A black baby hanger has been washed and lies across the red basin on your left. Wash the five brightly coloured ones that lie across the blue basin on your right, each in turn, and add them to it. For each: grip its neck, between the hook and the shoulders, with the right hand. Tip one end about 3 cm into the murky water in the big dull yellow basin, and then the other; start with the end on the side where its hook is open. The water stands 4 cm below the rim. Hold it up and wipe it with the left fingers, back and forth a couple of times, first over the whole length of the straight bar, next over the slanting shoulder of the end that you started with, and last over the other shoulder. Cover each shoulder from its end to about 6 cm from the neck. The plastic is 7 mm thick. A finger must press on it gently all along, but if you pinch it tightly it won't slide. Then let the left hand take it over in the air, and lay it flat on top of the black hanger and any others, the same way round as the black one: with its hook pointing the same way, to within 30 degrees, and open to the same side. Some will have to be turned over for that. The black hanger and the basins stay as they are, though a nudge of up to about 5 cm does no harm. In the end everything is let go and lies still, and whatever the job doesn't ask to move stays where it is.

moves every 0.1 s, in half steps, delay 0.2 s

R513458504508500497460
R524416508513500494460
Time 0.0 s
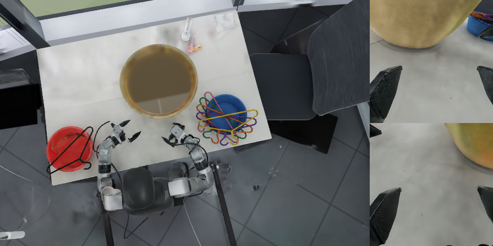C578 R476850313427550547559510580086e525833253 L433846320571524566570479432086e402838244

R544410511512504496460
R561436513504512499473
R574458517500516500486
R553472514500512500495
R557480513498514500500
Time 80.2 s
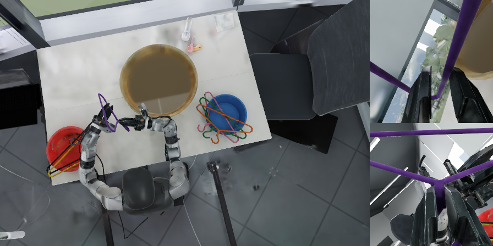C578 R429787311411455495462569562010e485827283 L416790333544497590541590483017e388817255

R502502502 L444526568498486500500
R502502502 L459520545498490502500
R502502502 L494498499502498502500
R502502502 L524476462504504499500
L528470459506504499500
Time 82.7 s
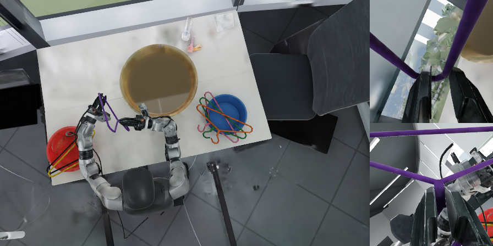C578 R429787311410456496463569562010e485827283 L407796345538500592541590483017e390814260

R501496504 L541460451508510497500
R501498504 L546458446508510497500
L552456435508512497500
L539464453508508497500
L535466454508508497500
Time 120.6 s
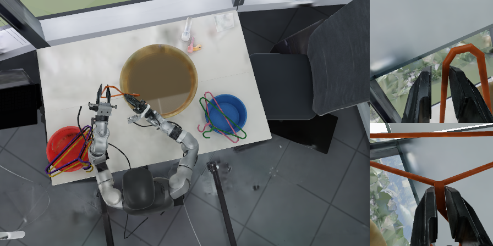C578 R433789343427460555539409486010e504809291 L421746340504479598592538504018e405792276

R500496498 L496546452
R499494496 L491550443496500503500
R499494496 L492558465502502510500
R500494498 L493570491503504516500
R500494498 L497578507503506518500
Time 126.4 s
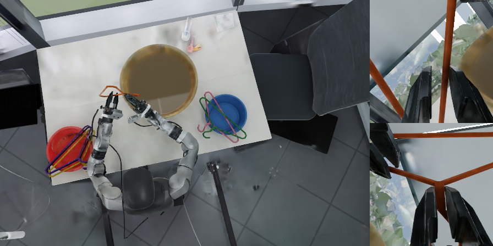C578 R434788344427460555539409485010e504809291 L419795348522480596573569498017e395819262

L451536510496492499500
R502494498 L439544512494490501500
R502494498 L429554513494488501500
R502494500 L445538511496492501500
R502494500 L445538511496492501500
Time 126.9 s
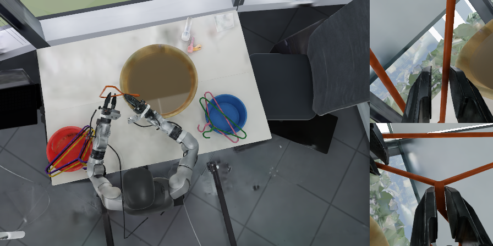C578 R433789343426461555538408487010e504809291 L414802349521482596573568497017e394820261

R502496502 L439544510494490501500
L447538508496490501500
L488498500502496500500
L527458494506502499500
L561426488510506498500
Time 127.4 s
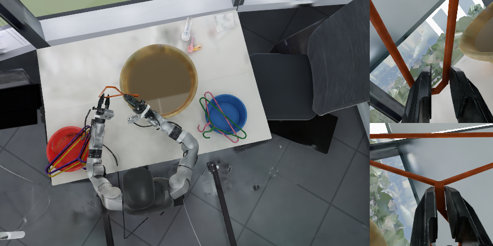C578 R433789343426460555539409486010e504809291 L404811351517486598573568497017e394821260

L586402482514510500500
R496504499 L587404484514510498500
R496506499 L583410485514510498500
R498506498 L557452487510506498500
R498506498 L534488486506504499500
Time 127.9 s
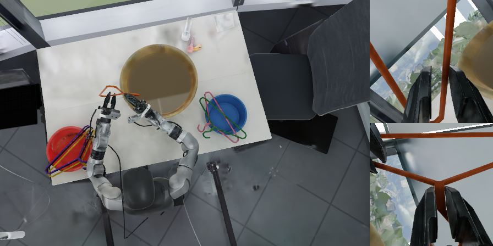C578 R434788344427459555539409485010e504809291 L416798348520481596573569498017e394820261

R498504498 L515506467498502486500
L502514447490500473500
R499492496 L494476452486500464500
R499492494 L489434469486500462500e508494513
R499492496 L495418483484500460500e518476540
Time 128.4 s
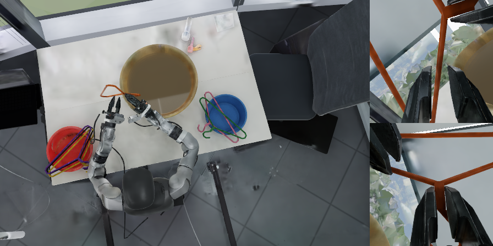C578 R434790344427462556537408487010e504809291 L421796342519481596579561497017e395822260

R499494496 L502424486482500460500
R500496498 L522440488480500463500
R500496498 L541450489478498463500
L559460491478498463500
L567468491476498465500
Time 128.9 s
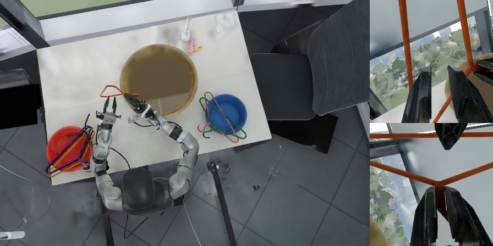C578 R434789344427461556538409486010e504809291 L421778338512485598594535494017e400817267

L548488525476500465500
L522502559476498465500
L493514556482496478500
L487506530493500491500
L492470503502502502500
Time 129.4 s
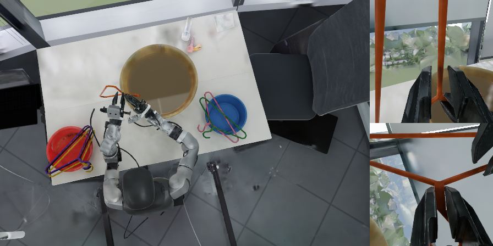C578 R433789344427461556538409486010e504809291 L430771342508497600600505492017e416808278

L495436493506500501500
L496398486508496501500
R503504506 L497384484510498500500
R503504506 L496394486509498503500
R505506505 L496410488507498503500
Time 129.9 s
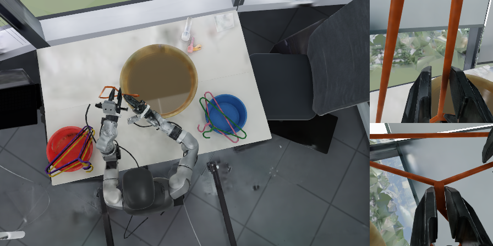C578 R433788343426460554539409486010e504809291 L429759342510495599599503490018e416800279

R505504505 L498476498500496502500
R503504506 L495536509496496503500
R503502504 L496552511496496503500e488540502
R502492500 L502560510495496505500
R502486498 L506572513493498505500
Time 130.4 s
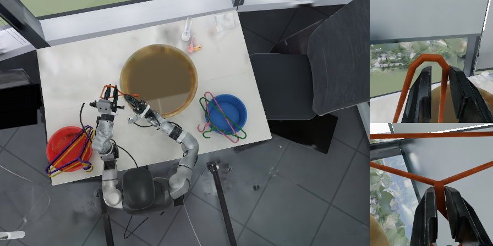C578 R433790343426463556537408488010e504809291 L428750341510492599599502490017e416791279

R502488498 L503588516491496506500
R502490498 L504564512493496507500
R502490498 L504564510493496507500
R500492498 L502576514491496506500
R500494500 L500568512491496506500
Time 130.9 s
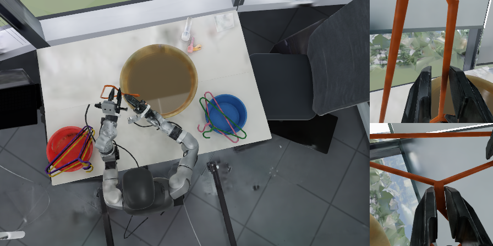C578 R433790344426462555538408487010e504809291 L428764343510495599599502490018e414802279

R500496500 L500500502499496506500
L499446494503496506500
L496406488507496503500
R496518501495500497490 L491378483510496500500
R498520502495500495490 L491384483510496500500
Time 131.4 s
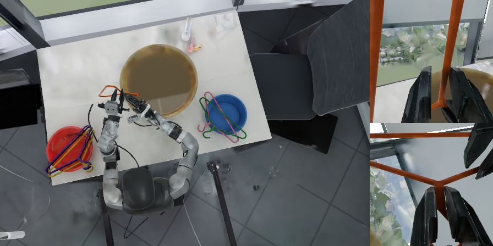C578 R433787343427458554541410484010e503809291 L430766343511498599599503489018e415803278

R499520504495502497490 L492402487506496501500
R499518504495502497490 L490476500500494500500
R498514502 L489536510496494501500
R498508500 L493546509498494502500e484538501
R500492498 L501554508497496505500e484540499
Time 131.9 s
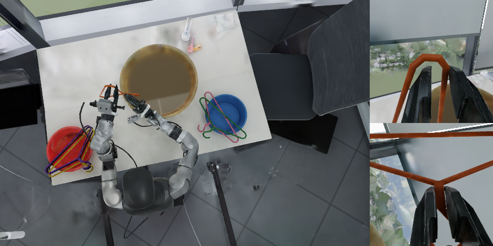C578 R433789343427460556539409486010e503809291 L429748341511492599599502489018e415789279

R499486496 L506570513493498507500
R502488498 L503588516491498506500
R502488498 L504560512493496505500
R502488498 L504562512493496505500
R502490498 L502576514491496506500
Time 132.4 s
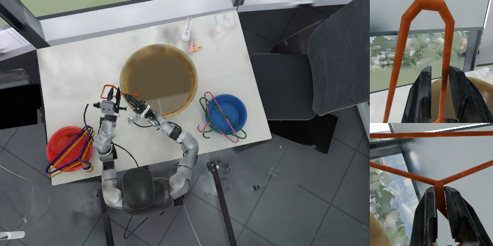C578 R433790344427462556538408487010e503810291 L428761343510494599599502490018e412800278

R500492498 L502570512491496506500
L512522502505498505500
L521492495515498504500
R500504502 L519478493527502502500
R498508502 L517466491538508498500
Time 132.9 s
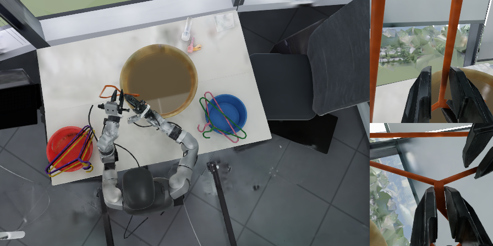C578 R433788343428459555540409486010e503809291 L429771344510496599600502490018e412808277

R496512501497498494490 L515458490544512499500
R496514501495498495490 L514448486548512498500
R498512502 L514448486548510498500
R498510502 L514452488548510498500
R500506500 L514456488548510498500
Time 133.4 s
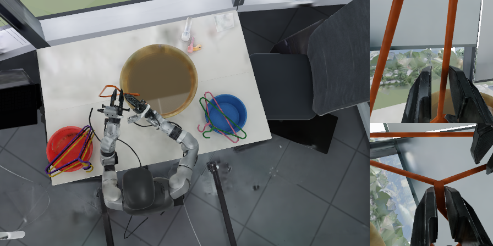C578 R433788343427460555539409485010e504809291 L429765342513469594599501487017e410814274

R500504500 L516458487546512499500
L516458487546512499500
L516458487546512497500
L515474492530508499500
L515482492516506501500
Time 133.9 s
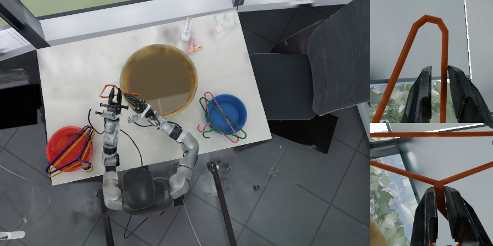C578 R434789344427461556539409487010e504809291 L429756340517439578598502481017e411817273

L515490494507504503500
L515492496505504503500
L515494496
L515494496
L516496497
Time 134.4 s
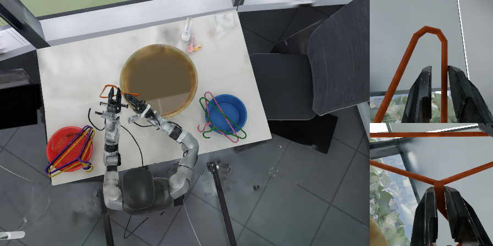C578 R433789344427461556539409487010e504809291 L429754339518432571598503479017e413817274

L514498500
L508500501
L504502501
hold
hold
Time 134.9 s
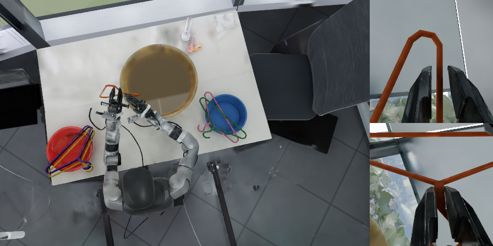C578 R433789344427461556539409487010e504809291 L431753339519431570597504478017e413816274

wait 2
L498500502496500501500
L499500504
L498500502496502499482
L498498498498500498482
L498498498498502500494
L498498498500502498494
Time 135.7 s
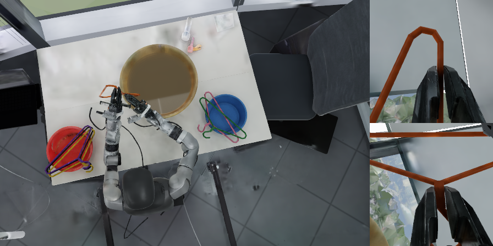C578 R434789344427461556539409487010e504809291 L431754340519433571598504478007e413816274

L498498498500502498494
R500500500502500500518
R500500500502500500518
R500500500502500500513
hold
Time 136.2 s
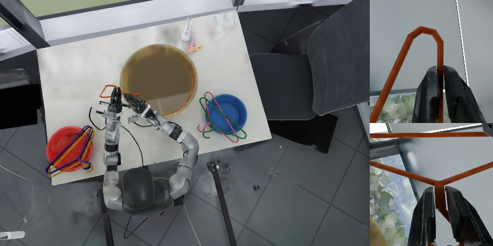C578 R433789343427461556539409487019e504809291 L431754340519433572597504477007e413816274

hold
hold
hold
R522512484500502500500
R546522468498502502500
R558526454
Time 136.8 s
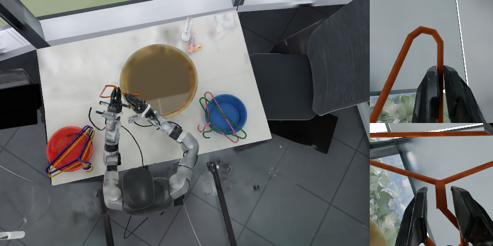C578 R434789344427461556539409486026e505810291 L431753339519433572597504477007e413816274

R537510464
R545496477495502517500 L486522512489502506494
R563494490486510527500 L471542521480504511494
R560494495486510525500 L473542521479504509494
R559488501484512529500 L471546521475506508494
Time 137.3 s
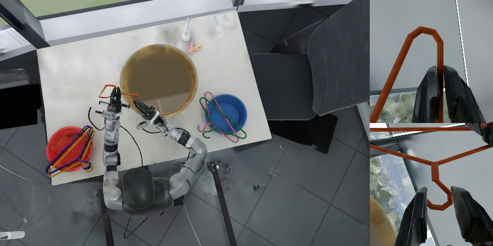C578 R445794338430459559542410488026e515813285 L429755340521436574597505477007e412816274

R566490506481516531500 L469554521471508511494
R579496512475520536500 L457564523465508512494
R579496512475522536500 L458566519463508512494
R579500512475522536500 L458568515461508510494
R579504512475522534500 L455568511461508510494
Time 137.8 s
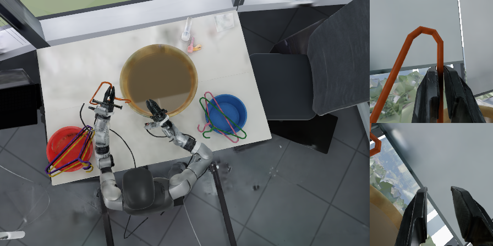C578 R460794339448455573560420493026e521816279 L422766345529454584595509472007e404816271

R579508510475522534500 L457570507461508508494
R578510508475522534500 L456570505461506508494
R578516506473522535500 L455568497461506508494
R578518506475522532500e508524472 L456568493461504508494
R577524502475522532500e504526471 L457570487460504506494
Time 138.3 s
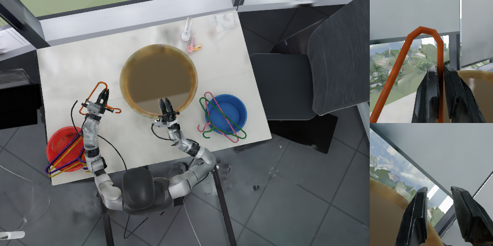C578 R476797341474460588577437495026e524819274 L413780346537482591593510464007e396813266

R575530500475524532500 L461572484460506506494
R574532496474524530500 L460570478459504507494
R572538495472522531500 L459568474459502507494
R574544492472522531500 L461566470460502504494
R571548489472522531500 L462564466460502504494
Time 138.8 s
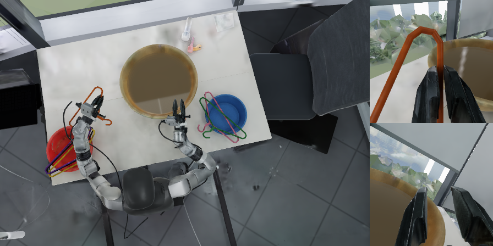C578 R492802341499475597589456489026e525824268 L404793343540512591591505459007e389810262

R569552485472524529500 L461564462460500504494
R568552483472524529500 L461566460460500502494
R543536487481514519500 L473544472474500500494
R542538485481514519500 L473544470472498500494
R547546480477516522500 L470550462468498501494
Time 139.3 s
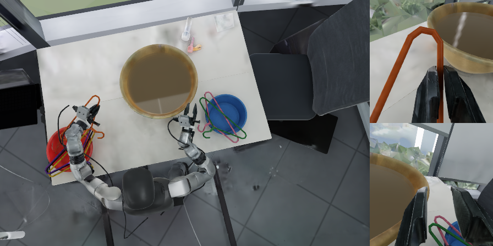C578 R507812338521496598594474479026e525828263 L397806336540538583590498457007e385805258

R536540482480512517500 L471540468474496500494
R537540478480514517500 L472538466476496500494
R545546475479516520500 L469544460472496500494
R535542478480512517500 L472538466476496502494
R538542474480514517500 L472540464474494502494
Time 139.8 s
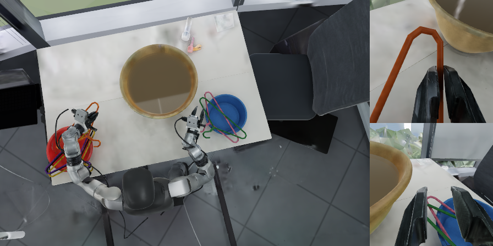C578 R516818335533512594594484469026e525830260 L393814329540554574590491458007e383803255

R544550469477516520500 L469546456470494503494
R536546474480514517500 L470538462474494502494
R534542472480512517500 L474538462476494500494
R534542470480512517500 L474538462476492500494
R533544468478512518500 L469536460476492502494
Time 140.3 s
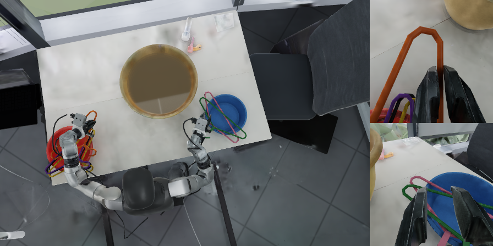C578 R525826330541529586591493459026e524832257 L389822321538568562591485461007e381801252

R519532479485506510500e494508491 L479524473484494503494
R513528482487504510500e495508493 L482520477486494502494
R513526482489504508500 L482518477488494500494
R515524481489504508500 L480518477488496500494
R511524482489504506500 L481516481488496502494
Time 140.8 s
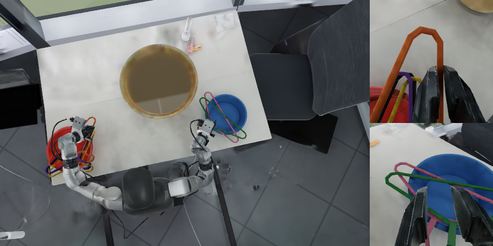C578 R531831325545541579587499452026e524833255 L386828315536576554592481465007e381800250

R508522485489502506500 L481514485490494502494
R506522487491502506500 L484510486492494501494
R506522487491502506500 L482508487494494501494
R506520487491502506500 L481510485492494501494
R502518488490500504500 L484510486494494501494
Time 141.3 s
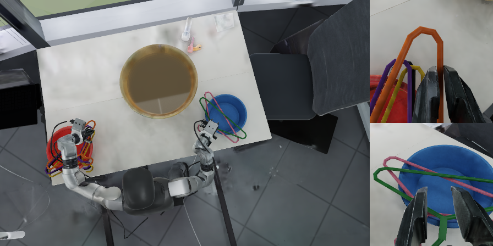C578 R535834323546547575585501447026e524834254 L384831312536580548592479466007e380800250

R498514490492498501500 L484508490496494501494
R497510494494496501500 L487502496
R495510497 L489500498
R495508497 L489500498
R495508497 L489498498
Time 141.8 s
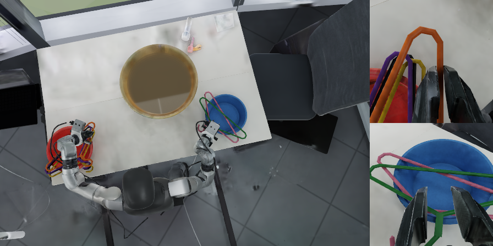C578 R536835322546550573584502446026e524834254 L384833310535582545592478468007e380800249

R495506497 L492498499
R496502499 L492500499
R496500501 L494500499
hold
hold
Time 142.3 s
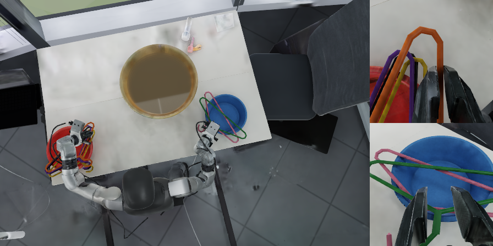C578 R536836321546552572584501446026e524833253 L383833310535582546593478469007e380800249

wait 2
R494516489494508503500 L490512487
R486532478487514508500 L478524473500498500494
R482548475487514510500 L480536477
R485554480489510510500 L494538491
R494546489494508503500 L502534502
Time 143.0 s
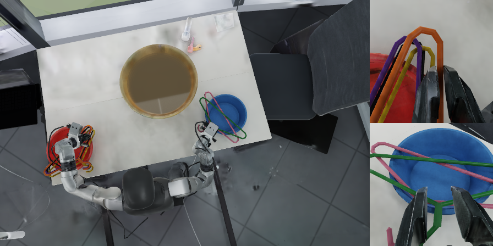C578 R534839319547556568582500443026e523835253 L379837306533583545594479472007e379801246

R501534496498506498500 L507526505
R502524498 L507516507
R504518497 L507510505
R504512497 L507506503
R504508497 L507502503
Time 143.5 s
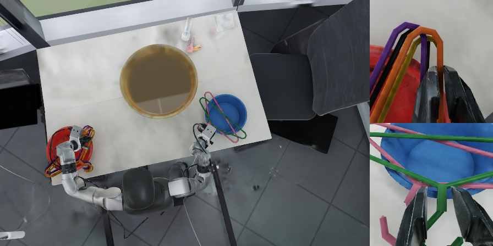C578 R532847317548559565580500440026e519838250 L378843305533582546593479471007e379804244

R504508497 L509502503
R502506498 L509500503
R504506497498502500474 L509500503499500496514
R502504498498502500474 L506500501500500498505
R502502498500502500487
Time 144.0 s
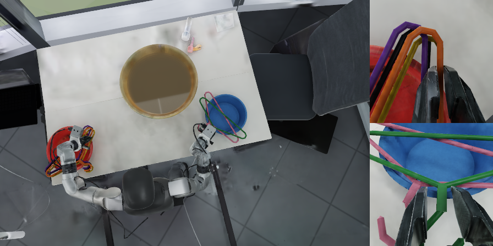C578 R532848317548559565580500440020e519838250 L378843305533582546593479471008e379804244

R500502500500500500491
R500502500500500500491
R500502500498500500491
hold
R498490498 L497492494
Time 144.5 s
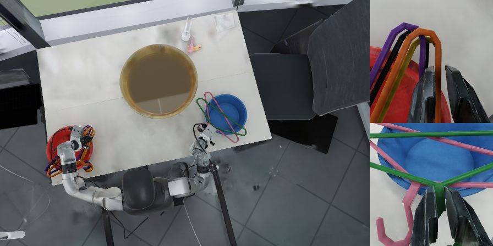C578 R533848317549559564580501440010e519838250 L378843306534582546593478471012e379804244

R500478498 L492484489
R503456506509498494491 L487466484500500500505
R509440517520498489491 L485454480500500500505
R514436522529498481491 L487444484
R521436527533502477491 L492442489
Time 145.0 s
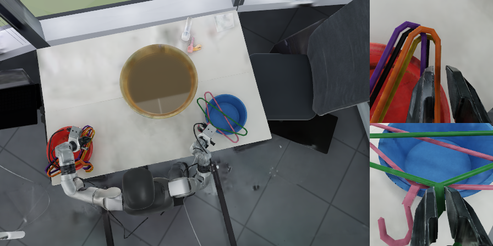C578 R533845317549558565580499440010e520837251 L377840304533582547593479471014e378803243

R515454518523502482491 L495464493
R506472511515500492491 L493488491
R503484504508500497491 L493502493
R502486502 L493502495
R500488502 L493502497
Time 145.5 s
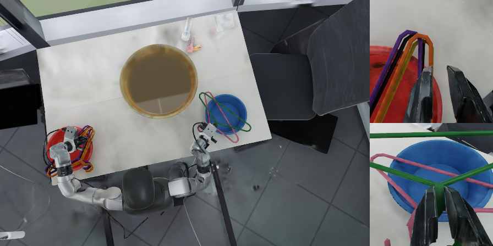C578 R535838320554544572580500440010e520837251 L377831303535581547593478470016e378798242

R500488502 L493502497
R500490502 L493502497
R500494502 L496500499
R500496502
hold
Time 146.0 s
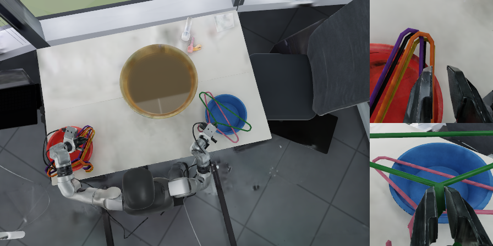C578 R535837321554542572580501440010e520837251 L376831302534582547593478471016e378798242

hold
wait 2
R507476517511500504491 L510486513509504503500
R513450532524500510491 L519472527517508505500
R515452532524500512491 L521470529519510505500
R491462534518492511491 L525468530519512503500
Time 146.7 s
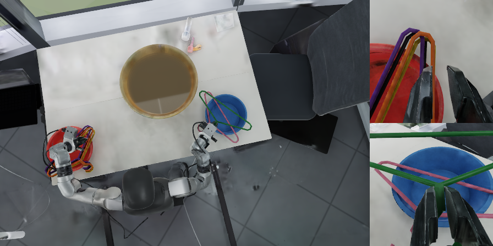C578 R536834323554539575580504440010e521837252 L376831303533582548593480470016e378798242

R468464542516482510491 L529468530521512503500
R455464546515478508491 L529466530521512503500
R444470543511474508491 L524476521514510502500
R436472543511472508491 L516490512506506499500
R430472544511470508491 L511494506
